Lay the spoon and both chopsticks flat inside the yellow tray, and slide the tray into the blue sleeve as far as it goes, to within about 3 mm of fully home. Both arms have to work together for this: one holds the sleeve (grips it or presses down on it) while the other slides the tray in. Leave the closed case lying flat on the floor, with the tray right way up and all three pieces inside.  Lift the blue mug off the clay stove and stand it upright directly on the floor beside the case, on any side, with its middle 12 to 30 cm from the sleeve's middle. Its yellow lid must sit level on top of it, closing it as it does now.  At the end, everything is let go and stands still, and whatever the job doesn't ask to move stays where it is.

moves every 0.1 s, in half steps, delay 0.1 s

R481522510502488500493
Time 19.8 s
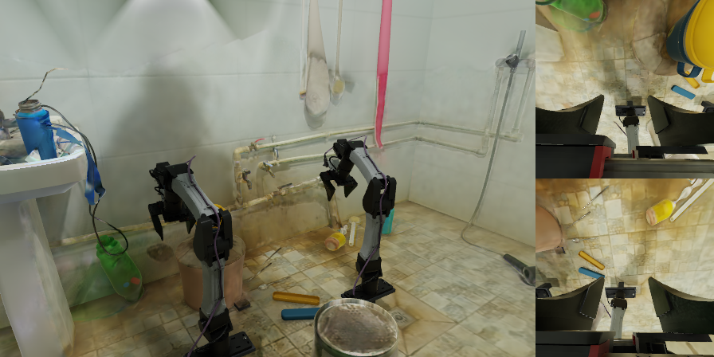C519 R572640604477588543589501545087 L417640519479589540588499548087

R459546521504478500493
R427582538508460501487
R398596552516442505491
R379604565523432508487
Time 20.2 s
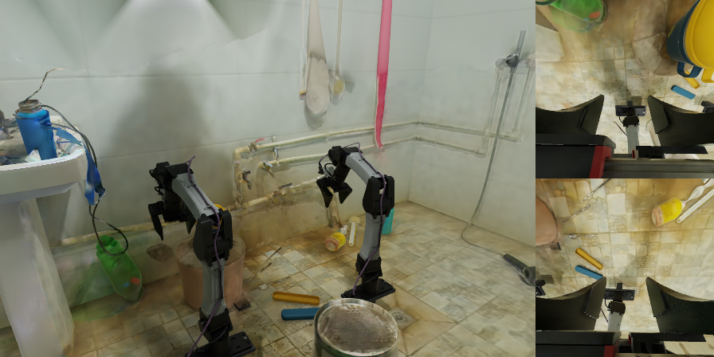C519 R567651606475590537584501554075 L417640519479589540588499548087

R371602576525428512492
R366606582525428514487
R364612583523426516492
R361612577523426518487
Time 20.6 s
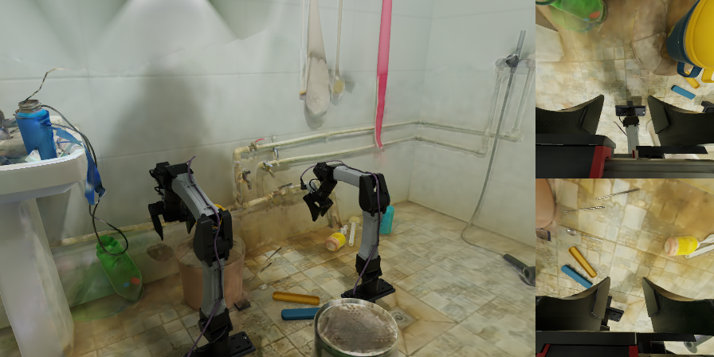C519 R550671614462588530562500579060 L417640519479589540588499548087

R359610575524424520492
R359610571522422520487
R361610567520422521492
R359606565518422523487
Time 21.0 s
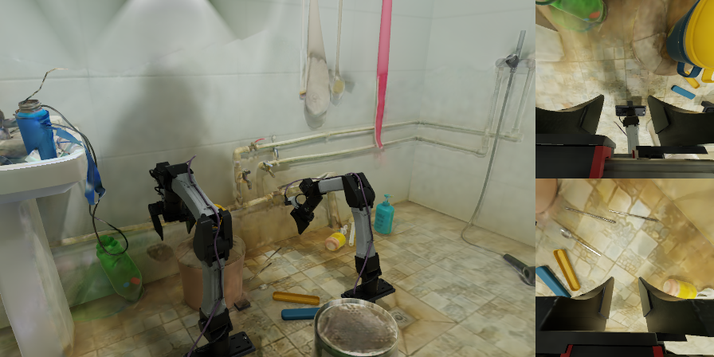C519 R532694624450585518532499595045 L417640519479589540588499548087

R355592569520422527492
R353588567518422529493
R358592559514422527500
R381580539510432523500
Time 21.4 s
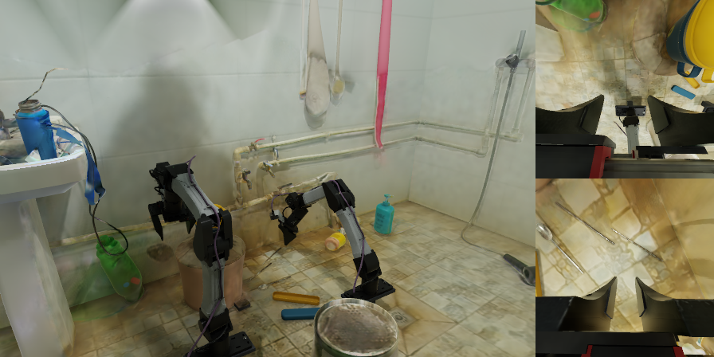C519 R513714636440580503498495600035 L417640519479589540588499548087

R409566515503442516500
R449534486495460510500
R472510476492474507500
R489500467490484503500
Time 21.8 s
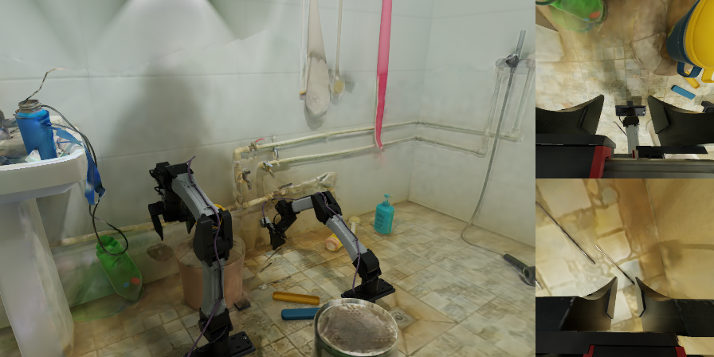C519 R500724644434575493475487596034 L417640519479589540588499548087

R492498471490488503500
R490498475490492503500
R488498477492492503500
R490500481492494503500
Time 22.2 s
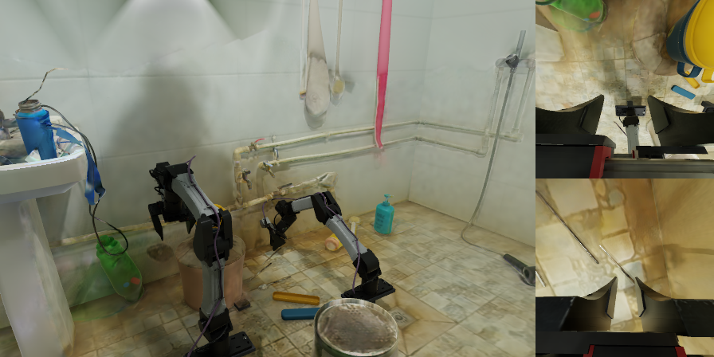C519 R499724642434575490472488595034 L417640519479589540588499548087

R493506483494496500500
R497510488
R502508494
R502506500
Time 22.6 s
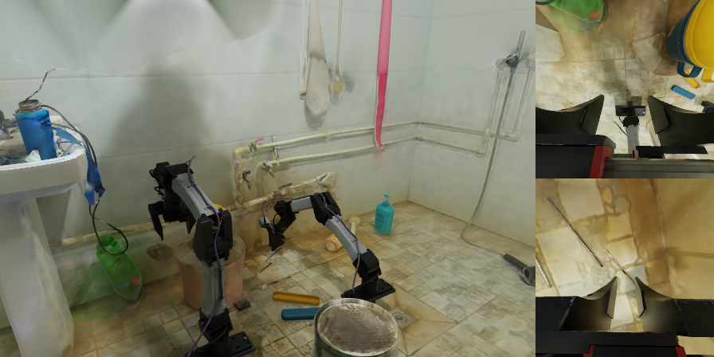C519 R498724639434574486469491595034 L417640519479589540588499548087

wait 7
R498522502
R496546502502498498500
R496564500504496496500
R492570503506496494500
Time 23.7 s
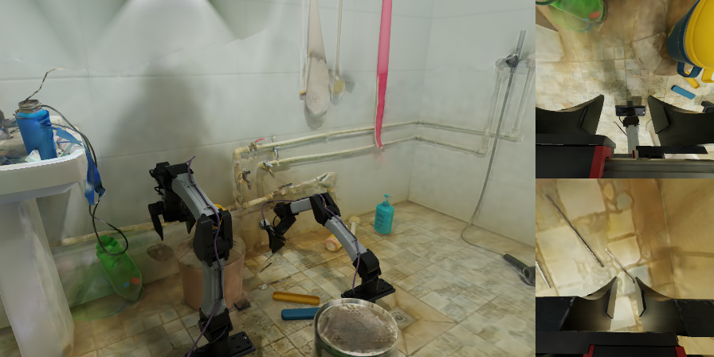C519 R499730638435575484469494595034 L417640519479589540588499548087

R490550507508496497500
R489528513512498499500
R495526512510500499500
R499534510508500497500
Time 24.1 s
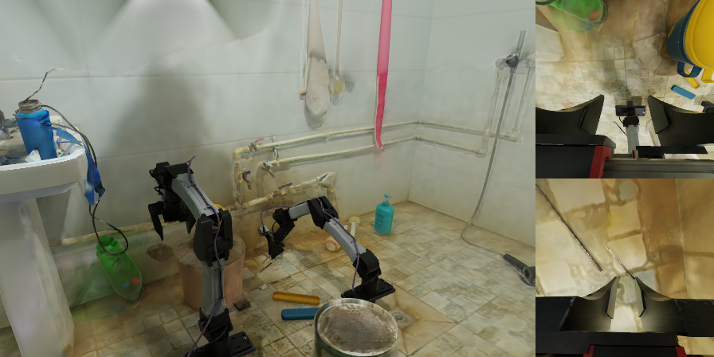C519 R497734638435575483468493594034 L417640519479589540588499548087

R502534506506500496500
R504532502504500494500
R508532499502500494500
R508532499502500494500
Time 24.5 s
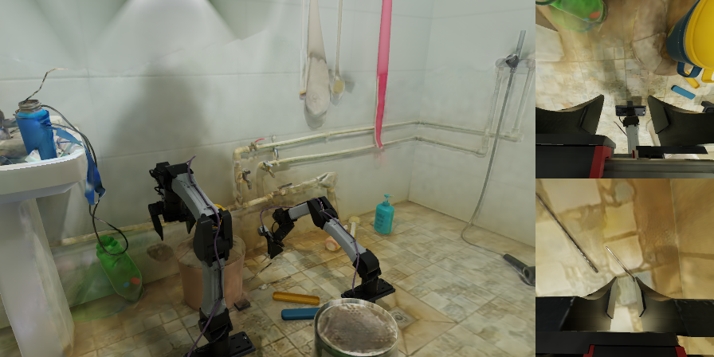C519 R496734640434574485468490594034 L417640519479589540588499548087

R508532497502500494500
R508532497502500494500
R510532495499500492500
R512530493499502492500
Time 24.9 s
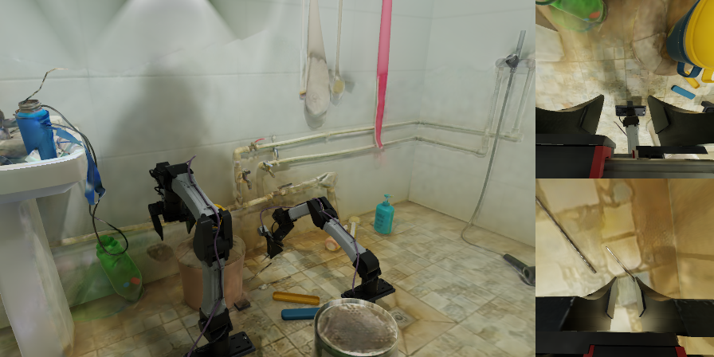C519 R496735640434573486467488594034 L417640519479589540588499548087

R513528491497502492500
R513528489495502492500
R515526487495502490500
R517526487493502490500
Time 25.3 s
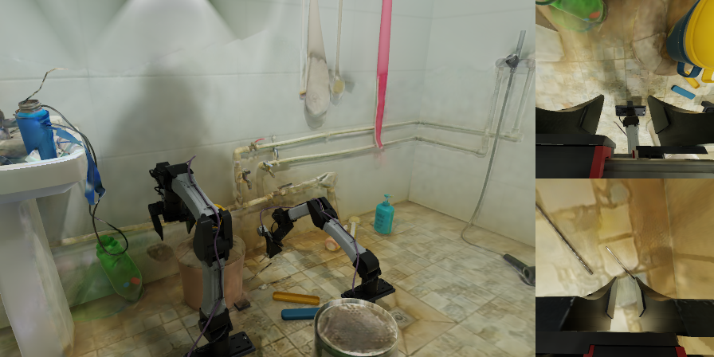C519 R495735641433573487467486593034 L417640519479589540588499548087

R517526487493502490500
R517526487493502490466
R517526487493502490466
R519528481491502489483
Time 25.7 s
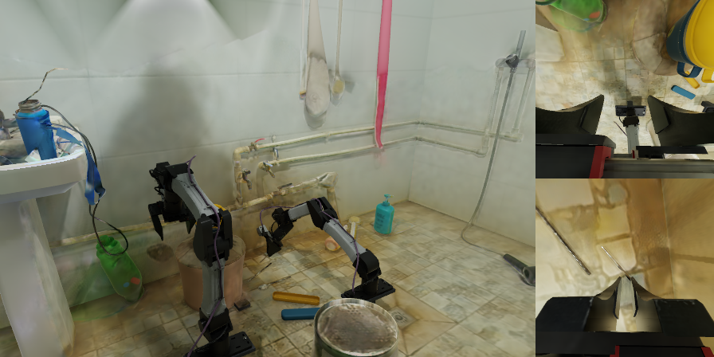C519 R494734642432573489467484593009 L417640519479589540588499548087

R522530474487502489500
R522530474487502489500
R522530474487502487500
R522498474487502487500
R524466474487504489500
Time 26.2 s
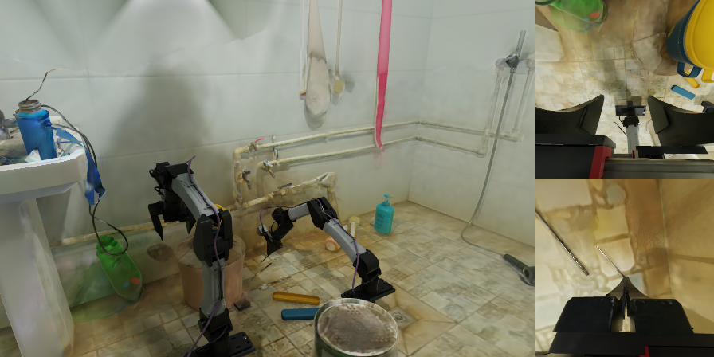C519 R494734643432573489467483593000 L417640519479589540588499548087

R529418454487506487500
R533372435487510489500
R543364386485520491500
R534352365494528500500
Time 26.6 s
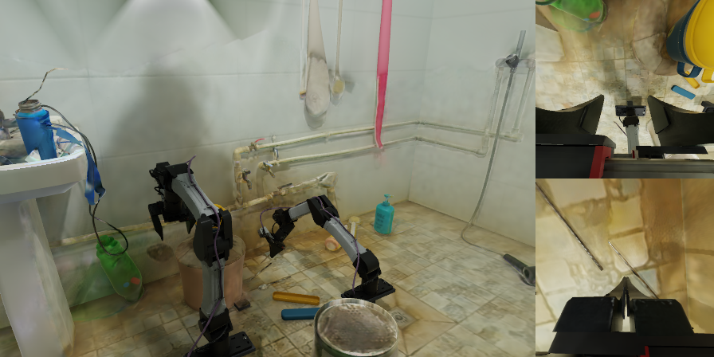C519 R500734634439578484468494594000 L417640519479589540588499548087

R521352360505536512500
R503362377515540519500
R499384388516544523500
R500402392516546523500
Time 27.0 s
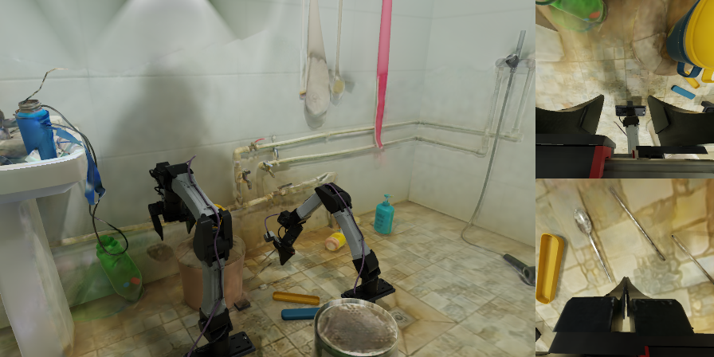C519 R511725603445582484479504598000 L417640519479589540588499548087

R500422390514548525500
R499434386512548525500
R495450386512548527500
R493462388510550529500
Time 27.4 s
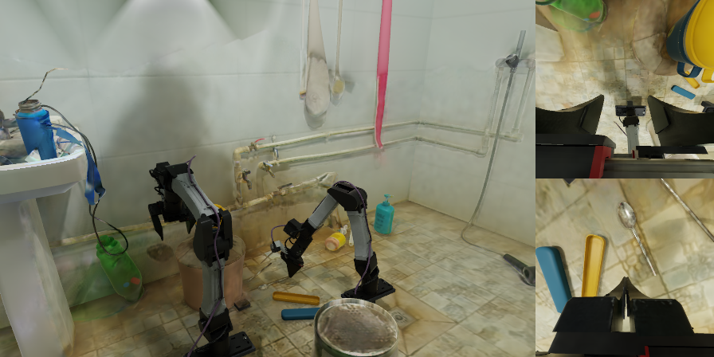C519 R520725576447584494495504600000 L417640519479589540588499548087

R484464417510546531500
R474462446509544533500
R455446491509536535500
R449438516509528535500
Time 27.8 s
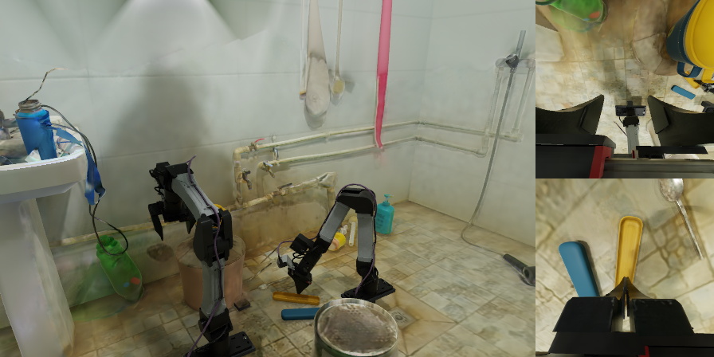C519 R526729557449586503508502600000 L417640519479589540588499548087

R446434526509520533500
R452436524506514532500
R457440517506508530500
R457440515506506528500
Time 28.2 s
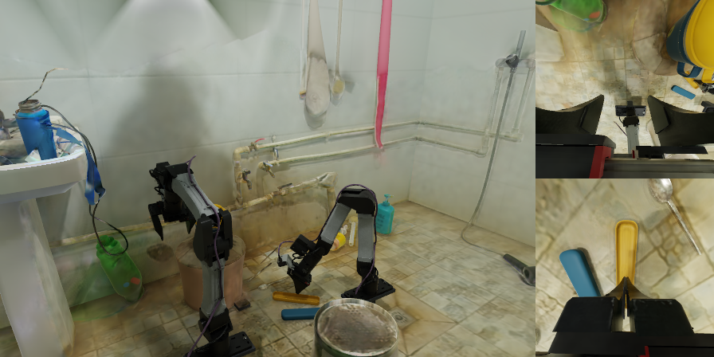C519 R525729558446584508516500599000 L417640519479589540588499548087

R463446515506504526500
R475462510503504518500
R485476507503502510500
R494490502
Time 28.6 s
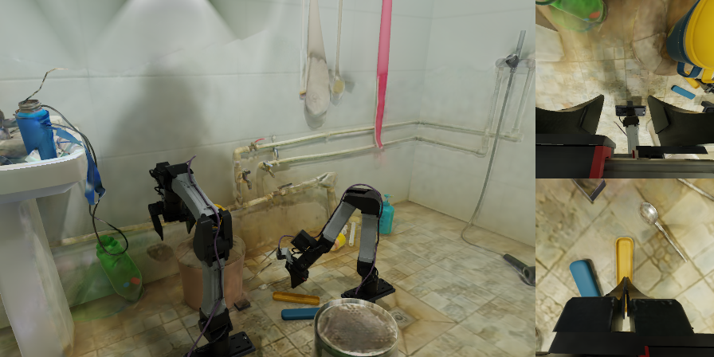C519 R520722559438578512518500598000 L417640519479589540588499548087

hold
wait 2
R496500528500488500514
R494502555500476498507
R479504598502452494507
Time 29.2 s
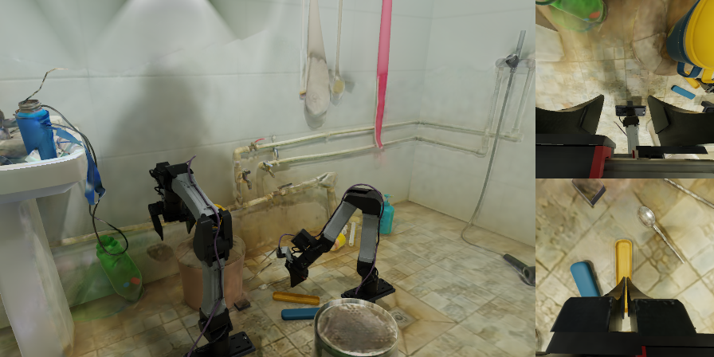C519 R520721562437577512519499598006 L417640519479589540588499548087

R465510619499430490500
R451516618499414486505
R448522604497404484500
R434528577493402483507
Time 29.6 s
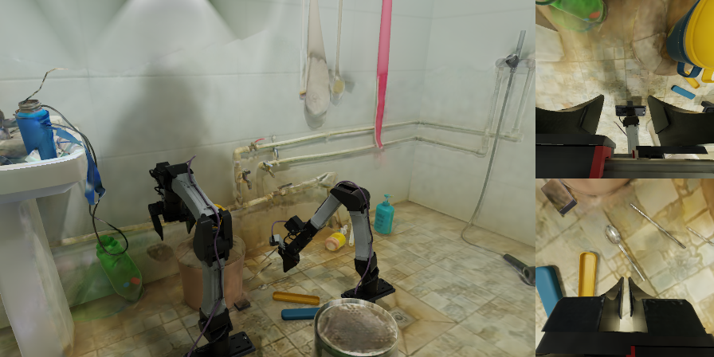C519 R511719588437577504498494600009 L417640519479589540588499548087

R426532560489404481505
R416536534486414479506
R411538515482424479500
R435538489480440479500
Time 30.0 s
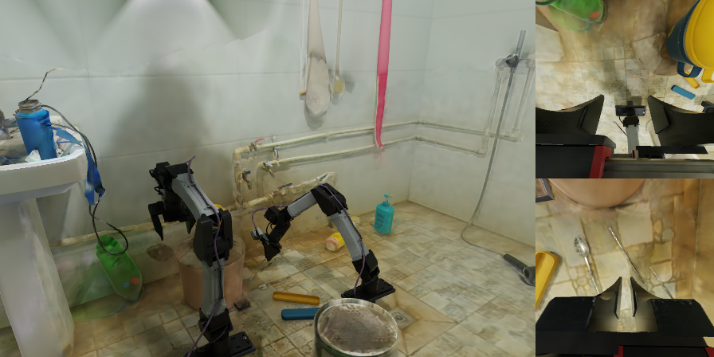C519 R490719608442580486460487591016 L417640519479589540588499548087

R457540467478452478500
R497542440474464478500
R517542438474476480500
R531542439475484482500
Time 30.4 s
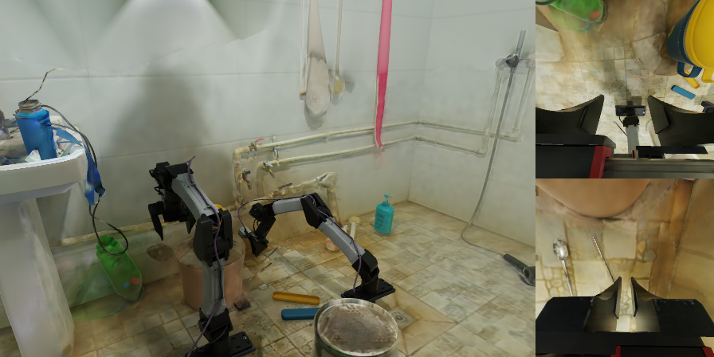C519 R478719613449583477443487581017 L417640519479589540588499548087

R526540452477488488500
R517538459479490492500
R513536461479490492500
R514532467483492491500
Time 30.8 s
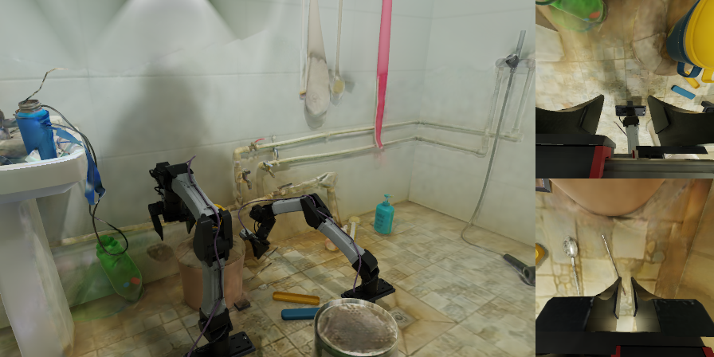C519 R481720610453584472440493580017 L417640519479589540588499548087

R510520475488496495500
R509506481492498497500
R501498490
R502500494
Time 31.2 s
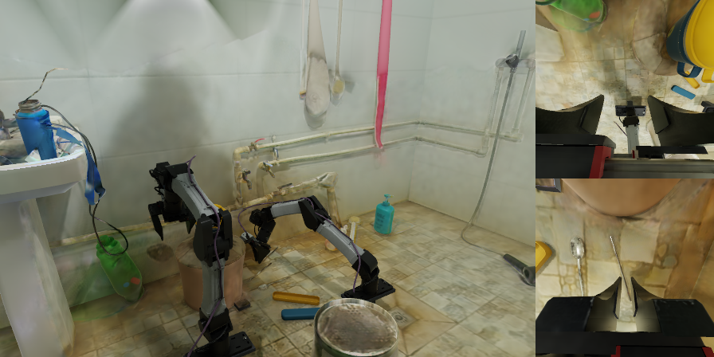C519 R482724607456583465438499578017 L417640519479589540588499548087

hold
hold
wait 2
R510500503500494504500
R520500504499486508500
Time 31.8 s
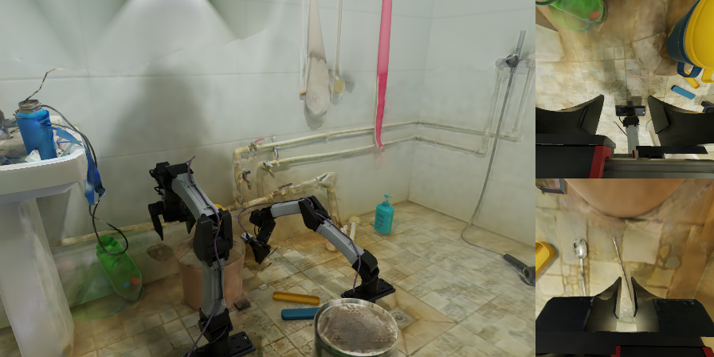C519 R482724606456583465437500578017 L417640519479589540588499548087

R526500496495474516500
R529498486492466521500
R517494481491468519500
R500490476491474517500
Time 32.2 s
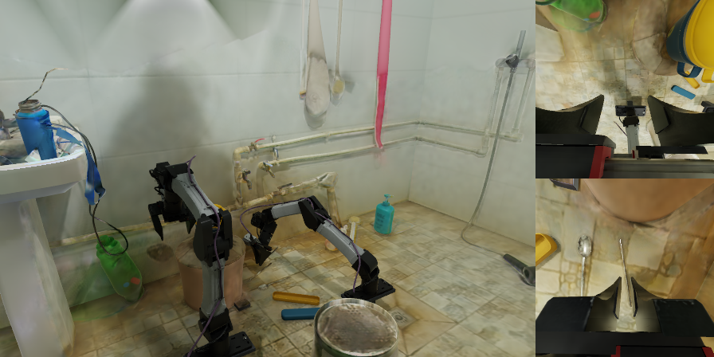C519 R483724603456578456426496568017 L417640519479589540588499548087

R496492480493484513500
R497496490495492508500
R502498498496496504500
R504502500
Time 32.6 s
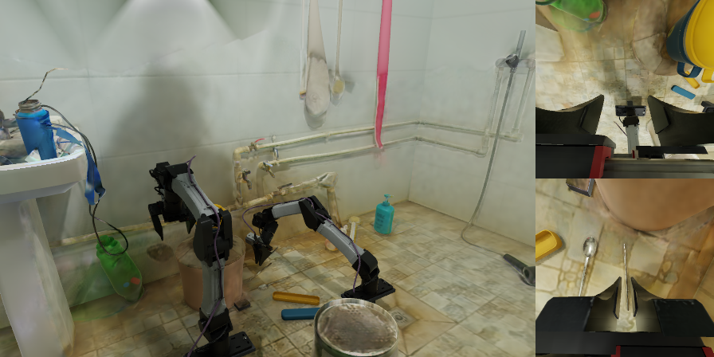C519 R483723601455575452423494563017 L417640519479589540588499548087

R506502500
R504502502
R504502502
R504502502
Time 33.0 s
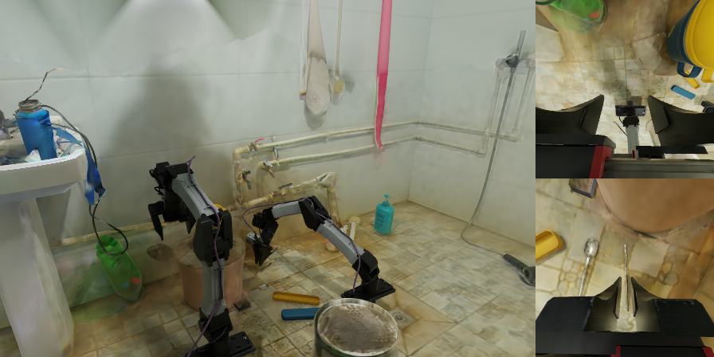C519 R483723601455574451422494562017 L417640519479589540588499548087

hold
hold
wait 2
R498522506502500498500
R499546510504502498500
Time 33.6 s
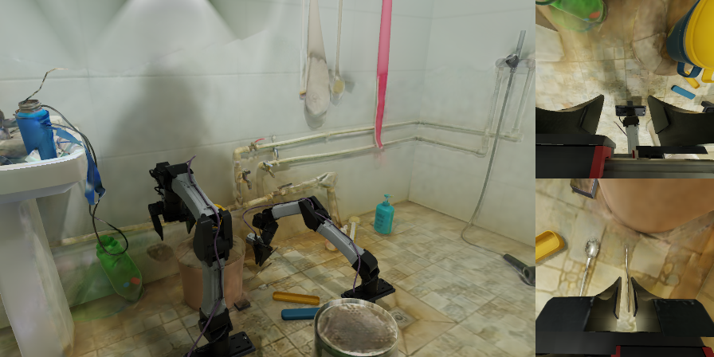C519 R483724600455574450422494562017 L417640519479589540588499548087

R499564514506502496500
R499572516508502495500
R497560518508502497500
R497544518510502499500
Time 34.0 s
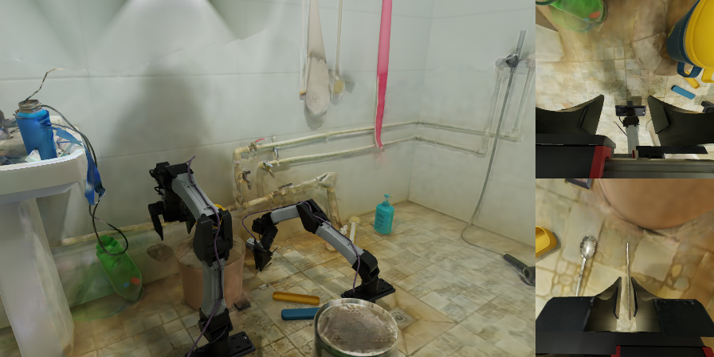C519 R483731600457574449422497562017 L417640519479589540588499548087

R495530518510502501500
R495524518510502501500
R499522516510502499500
R501522514508502497500
